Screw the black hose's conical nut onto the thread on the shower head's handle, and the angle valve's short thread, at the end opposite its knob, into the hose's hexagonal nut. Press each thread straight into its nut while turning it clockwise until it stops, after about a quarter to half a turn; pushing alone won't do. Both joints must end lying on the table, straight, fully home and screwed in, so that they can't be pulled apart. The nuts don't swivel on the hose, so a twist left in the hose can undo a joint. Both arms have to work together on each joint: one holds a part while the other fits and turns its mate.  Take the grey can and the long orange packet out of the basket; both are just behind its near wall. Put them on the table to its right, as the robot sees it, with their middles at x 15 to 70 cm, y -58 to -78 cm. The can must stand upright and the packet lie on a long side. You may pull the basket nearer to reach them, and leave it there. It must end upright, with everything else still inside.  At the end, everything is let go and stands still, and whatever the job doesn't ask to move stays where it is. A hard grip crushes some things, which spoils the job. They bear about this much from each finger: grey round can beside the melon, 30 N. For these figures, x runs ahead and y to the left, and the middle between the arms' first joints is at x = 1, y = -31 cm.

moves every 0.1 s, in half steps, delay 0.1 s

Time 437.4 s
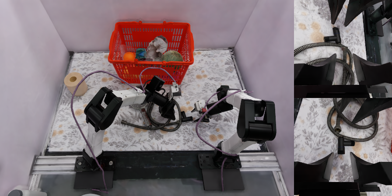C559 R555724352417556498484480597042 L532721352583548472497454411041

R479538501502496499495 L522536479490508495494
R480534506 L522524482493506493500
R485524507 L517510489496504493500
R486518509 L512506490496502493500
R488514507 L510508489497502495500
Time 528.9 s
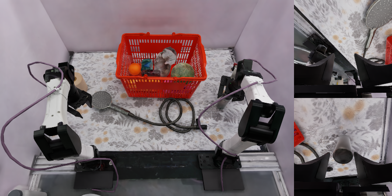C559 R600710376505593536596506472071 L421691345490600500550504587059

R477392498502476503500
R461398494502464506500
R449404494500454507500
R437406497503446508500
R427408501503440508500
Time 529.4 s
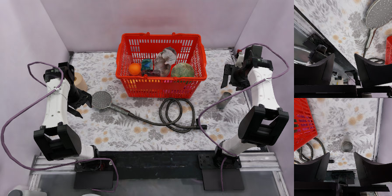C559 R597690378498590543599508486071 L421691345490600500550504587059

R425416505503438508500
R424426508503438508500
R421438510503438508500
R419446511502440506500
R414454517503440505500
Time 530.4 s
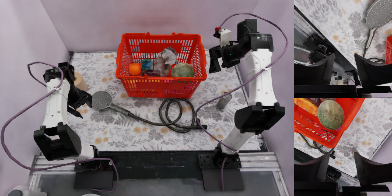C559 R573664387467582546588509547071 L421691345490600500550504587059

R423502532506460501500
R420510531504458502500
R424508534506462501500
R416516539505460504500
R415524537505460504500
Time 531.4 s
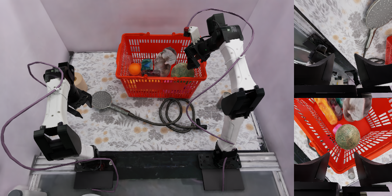C559 R547669399448579532559506580071 L421691345490600500550504587059

R425528535511468507500
R421530536511468507500
R408536537513464509500
R419534530510470508500
R419540525509470506500
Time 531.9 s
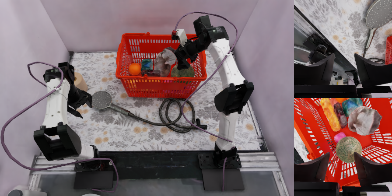C559 R535676404442577526545504589071 L421691345490600500550504587059

R420540523510470508500
R408550523510466508500
R421548517506470506500
R419552511506470506500
R418550505508470505500
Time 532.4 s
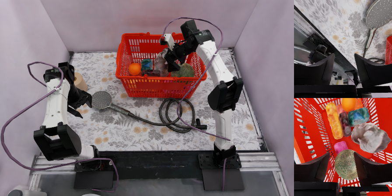C559 R523683407437575520531501595071 L421691345490600500550504587059

R408550504510468505500
R421550498508472505500
R423566494502474503500
R432570493501478502500
R434566497501478502500
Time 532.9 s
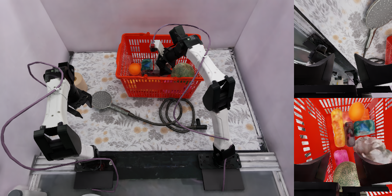C559 R511690407434574514517496598071 L421691345490600500550504587059

R437560495501480502500
R447556495501484502494
R459552495498488501494
R465548496498490501493
R467542497498490501500
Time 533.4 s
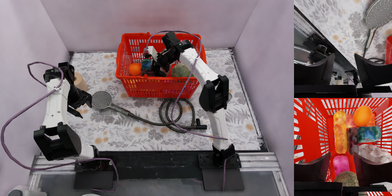C559 R505697406434574511511495599065 L421691345490600500550504587059

R469544496498490501500
R470546493497490499500
R471548492494492499500
R470546493494492499500
R474544493494492499500
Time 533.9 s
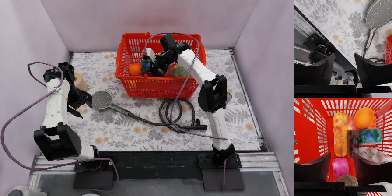C559 R503700406434574510509495599063 L421691345490600500550504587059

R477536493497494499500
R481530496497494499500
R482526495497494499500
R482522495497494499500
R482520495498494501500
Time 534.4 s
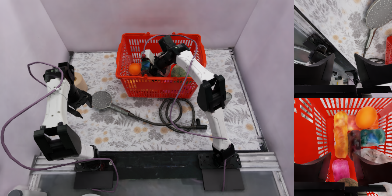C559 R502702406434574509509496600063 L421691345490600500550504587059

R485518495
R488510496
R493506497
R499504498
R501504497
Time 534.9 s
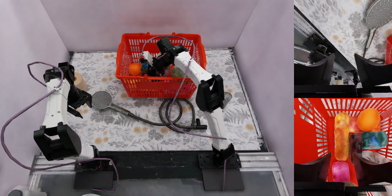C559 R500704406433574508507495600063 L421691345490600500550504587059

R501506497
R501504497
R502504499
hold
hold
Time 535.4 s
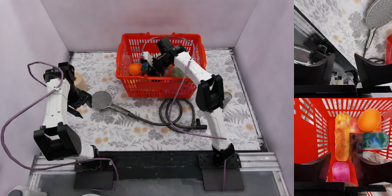C559 R499705405433574507506496600063 L421691345490600500550504587059

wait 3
R496504500503500498500
R489512502506500498500
R482524502510498496500
R475530502514498496500
R475528506516500495500
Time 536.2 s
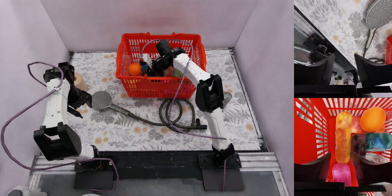C559 R498709404433574506505497600063 L421691345490600500550504587059

R480528513513502494500
R485524521511504495500
R490524525508504495500
R495528522506506494500
R496526517505506492500
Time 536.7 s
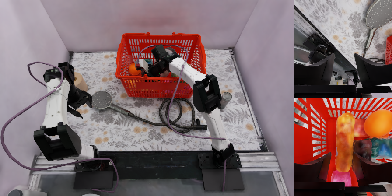C559 R494716404434575506503494600063 L421691345490600500550504587059

R494514516506506494500
R494510513506504494500
R494514513504504495500
R497512514504506495500
R497508514504506495500
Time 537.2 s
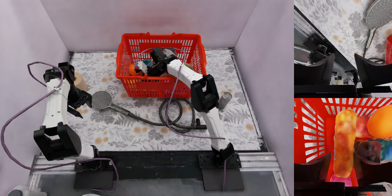C559 R493721404436576505502495600063 L421691345490600500550504587059

R495506515505506497500
R497502514505506497500
R497500514505506497500
R500498514505506497500
R500496512504506495500
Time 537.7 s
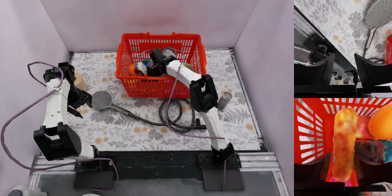C559 R493722405436576506502495600063 L421691345490600500550504587059

R500496512504506495492
R500496512504506495492
R499492510505506497484
R500490507503504498484
R500490507503502501484
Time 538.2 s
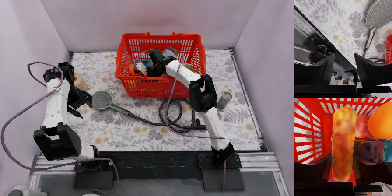C559 R493723405437577507504494600052 L421691345490600500550504587059

R502490506503502501484
R500492504501500502484
R499494503501500502492
R499494503501500502492
R501494502501500502492
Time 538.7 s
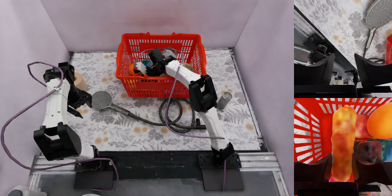C559 R493723406438578509505493600048 L421691345490600500550504587059

R501496502
hold
R500496500
R500496500
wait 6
R502492499
R502486499
R507462500499504503490
R511440502499508503490
R519398512500518504490
R522358517503526508490
R534324524505536511490
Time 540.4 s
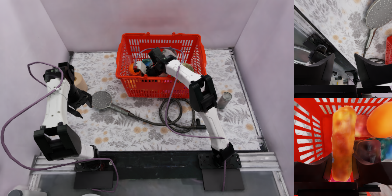C559 R493720406438578509508495600048 L421691345490600500550504587059

R533354519505530508490
R539360513504534507490
R549374507500538504490
R564372504499546503490
R584362501500550504490
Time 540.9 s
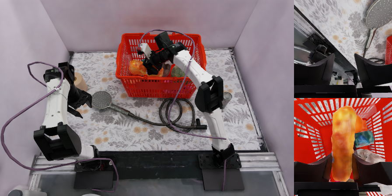C559 R497694412435572525528492596048 L421691345490600500550504587059

R599350499505552504490
R616356500507554503490
R627370498507554503490
R620402495504548500490
R612428493502542499490
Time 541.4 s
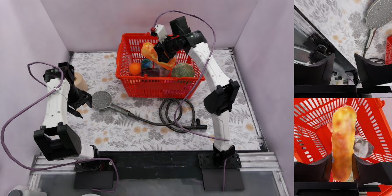C559 R517668413444567548557490581048 L421691345490600500550504587059

R600444493501538497490
R571466493500528496490
R570470491500526496490
R576466492502528496490
R592456492503532498490
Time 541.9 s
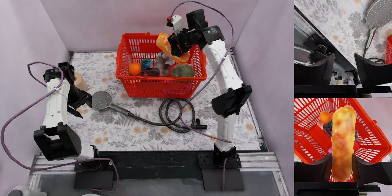C559 R530661414453567557570489571048 L421691345490600500550504587059

R578462493503526498490
R584466494505528497490
R584474494502530496490
R591478494502532496490
R573480496503526498490
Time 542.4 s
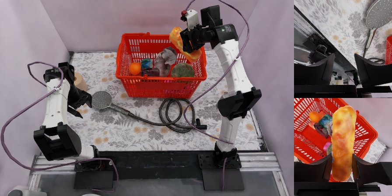C559 R544655414462565565580488558048 L421691345490600500550504587059

R581486496503530498490
R584488499503532498490
R595488504503536498490
R599494511506538498490
R603504513506540498490
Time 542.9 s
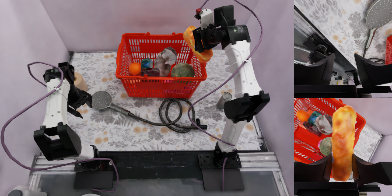C559 R560654413474566570589489544048 L421691345490600500550504587059

R600514512504540500490
R591522516504538500490
R584530520504536500490
R579540521504534500490
R555522520506526498490
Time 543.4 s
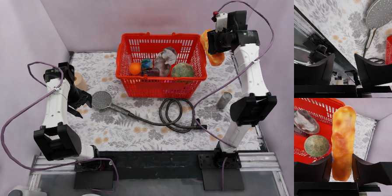C559 R577662413489569571597491523048 L421691345490600500550504587059

R550526518506524498490
R548530519507522496490
R553550521502524496490
R544540517502520496490
R548542519504520495490
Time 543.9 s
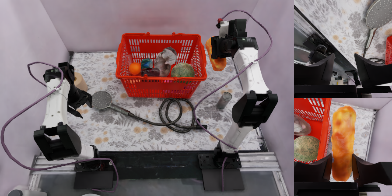C559 R585673414497572569599493512048 L421691345490600500550504587059

R544550522503520493490
R546568520498520494490
R537548517500518493490
R537554521500516493490
R538566523498518494490
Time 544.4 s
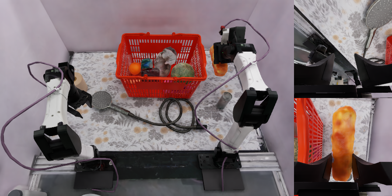C559 R591684415504574568600492503048 L421691345490600500550504587059

R544588522494520494490
R538578519494516494490
R540584518493516493490
R538584519495516492490
R541592519495518492490
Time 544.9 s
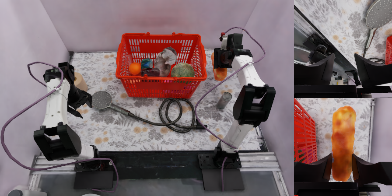C559 R596697416509576564600492496048 L421691345490600500550504587059

R534576516495514492490
R530580514496514493490
R527572513497512492490
R527574513498512494490
R526564512497510492490
